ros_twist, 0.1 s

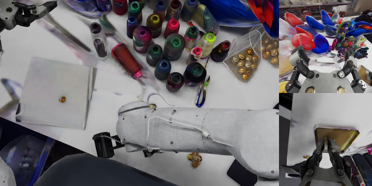R 256 14 19, 0 0 -100, 82 57 -1, 9. L 462 336 321, 93 -28 -25, -28 -96 3, 120. Camera 199 -6 1025, 16 6 -98, 34 -94 0

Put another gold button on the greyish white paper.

right_twist: {linear: {x: -0.011, y: -0.082, z: 0.101}, angular: {x: -0.03, y: 0.01, z: 0.49}}
right_gripper: {position: 0.008}
left_twist: {linear: {x: 0.000, y: 0.000, z: 0.000}, angular: {x: 0.00, y: 0.00, z: 0.00}}
left_gripper: {position: 0.120}
